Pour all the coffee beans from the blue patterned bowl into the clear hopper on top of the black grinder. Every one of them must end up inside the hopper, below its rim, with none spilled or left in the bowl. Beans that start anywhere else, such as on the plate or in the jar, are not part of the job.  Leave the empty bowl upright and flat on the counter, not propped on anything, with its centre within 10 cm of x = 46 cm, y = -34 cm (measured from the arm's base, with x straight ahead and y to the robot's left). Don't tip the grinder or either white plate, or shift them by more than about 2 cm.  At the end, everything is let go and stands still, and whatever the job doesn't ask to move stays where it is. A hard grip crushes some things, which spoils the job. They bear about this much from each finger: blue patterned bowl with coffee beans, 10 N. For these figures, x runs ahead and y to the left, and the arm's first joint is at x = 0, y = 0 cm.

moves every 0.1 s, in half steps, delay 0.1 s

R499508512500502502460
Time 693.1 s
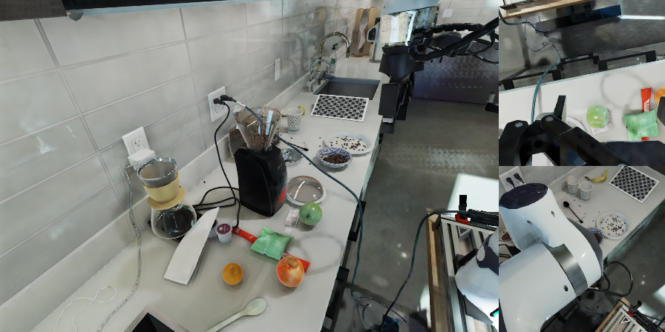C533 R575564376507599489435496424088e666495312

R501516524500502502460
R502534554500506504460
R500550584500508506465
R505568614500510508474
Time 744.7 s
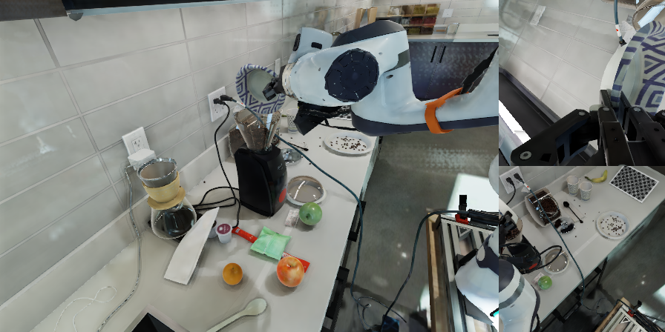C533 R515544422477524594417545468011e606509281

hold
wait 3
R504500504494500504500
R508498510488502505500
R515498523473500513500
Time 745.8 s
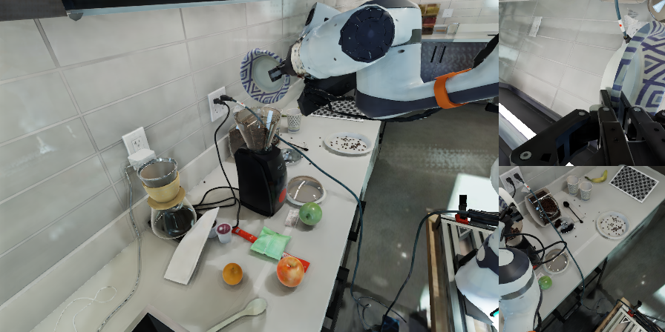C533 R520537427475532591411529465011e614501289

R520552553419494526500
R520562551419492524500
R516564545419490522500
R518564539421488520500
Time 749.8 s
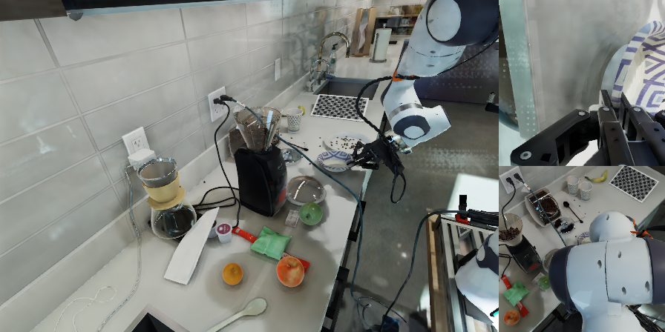C533 R592645465439571536439429536011e605504378

R472512493504494506500
R478512493502496504500
R486510495
R494504498
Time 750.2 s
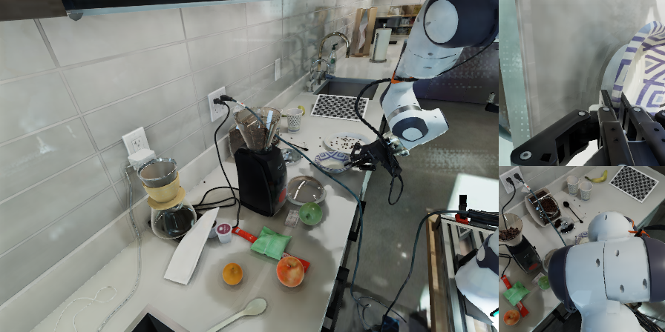C533 R589646464437569535440428534011e605505378

hold
hold
hold
R500498500500500500515
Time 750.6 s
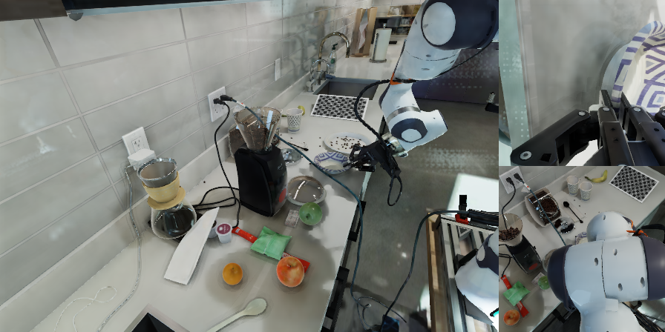C533 R588647464436569535440427533011e604505379

R500498500500500500515
R500498500500500500514
R500498500500500500505
R506492496
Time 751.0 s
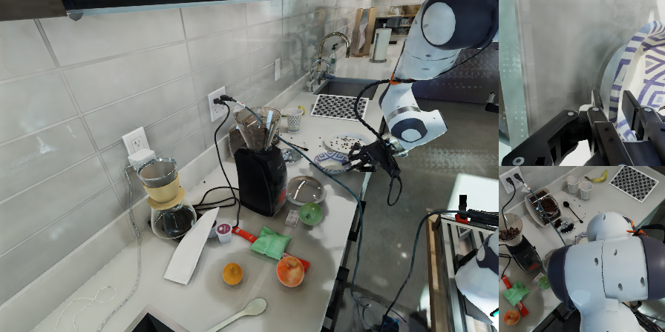C533 R588647464436569535440427533026e604505379

R512486493
R523474487
R531462479
R537446470
R540432462
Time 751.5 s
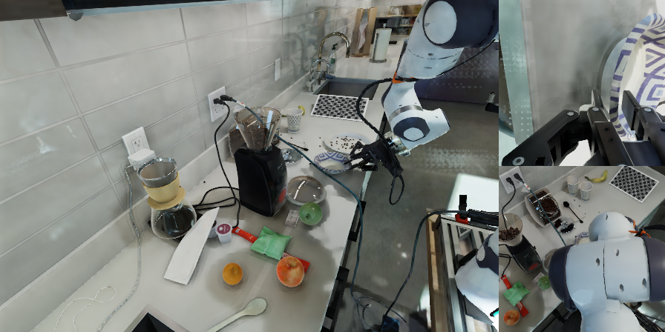C533 R591645465437569536440427533026e605504378

R540420460
R538412458
R534412459498502502540
R528412459496502502540
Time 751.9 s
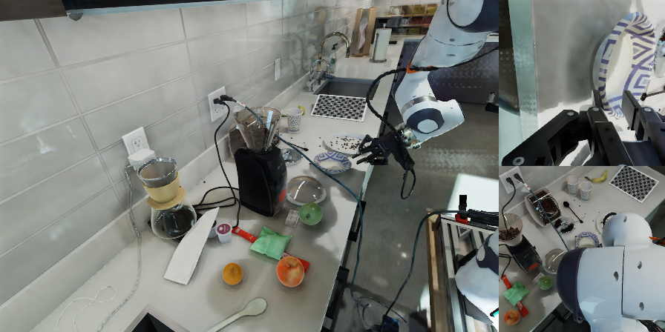C533 R597636462436568536440427532027e612498372

R518428463496502500540
R512442466496502500540
R505462470496502500540
R503480472494500498534
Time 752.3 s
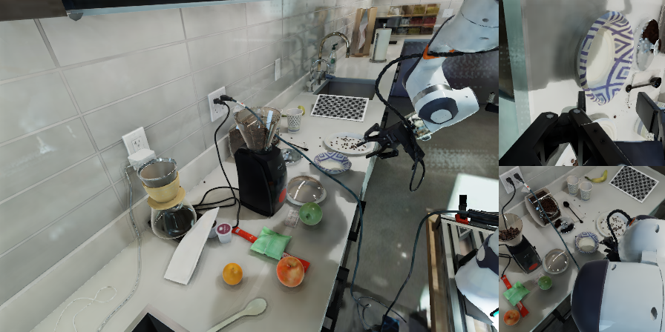C533 R600626460435567537441425531062e620492365

R503492476494500498526
R503498478494500496517
R503500480494500496509
R503498482494500496500
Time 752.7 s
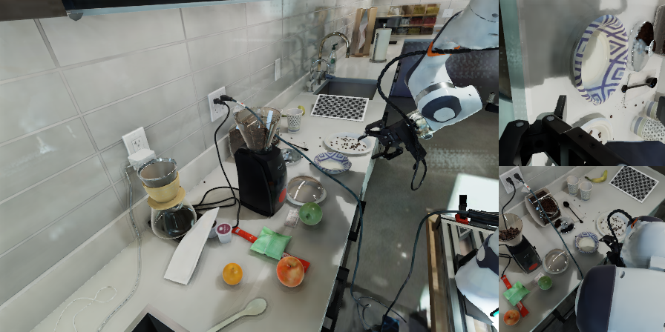C533 R600625459435567537441426531088e622491363

R501496486
R500494490
R500496494
hold
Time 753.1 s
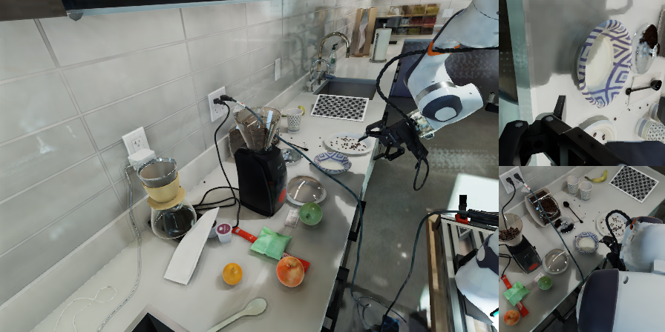C533 R600625458436568535440427533088e623491361

hold
hold
hold
hold
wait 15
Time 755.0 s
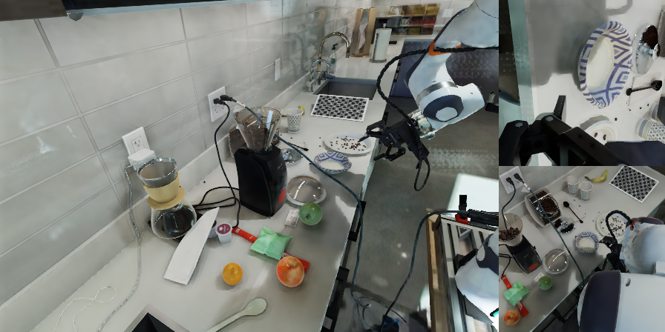C533 R600625457436569535440427533088e624490361

hold
hold
hold
hold
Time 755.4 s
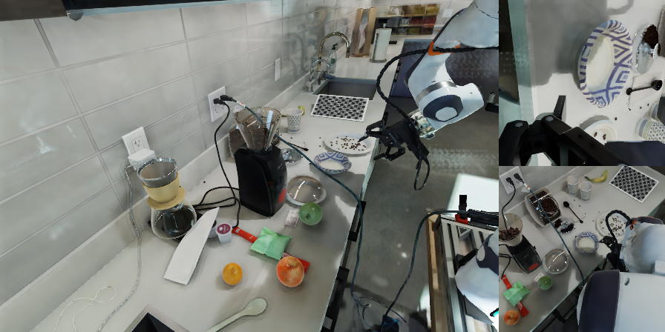C533 R600625457436569535440427533088e623490361

hold
hold
